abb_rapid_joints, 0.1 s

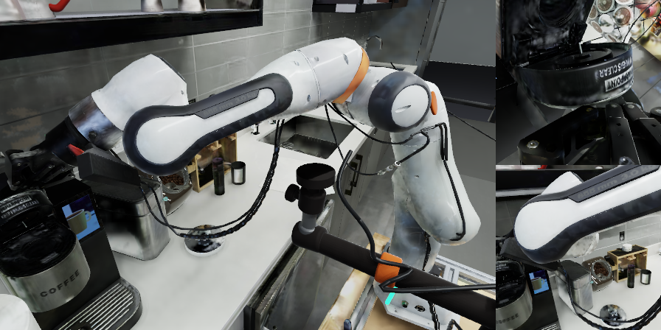R joints 37 22 15 -86 15 165 26, 560 652 567, 43 73 -53, -33 67 66, 0. Camera -2 724 851, 53 -69 -50, -79 -61 0
MoveAbsJ [37.3,22.1,14.5,-86.1,14.6,165.3,25.6], vmax, fine, tool0;
g_MoveTo 0.0;

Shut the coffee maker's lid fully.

MoveAbsJ [39.4,16.5,13.3,-97.4,9.2,170.2,24.5], vmax, fine, tool0;
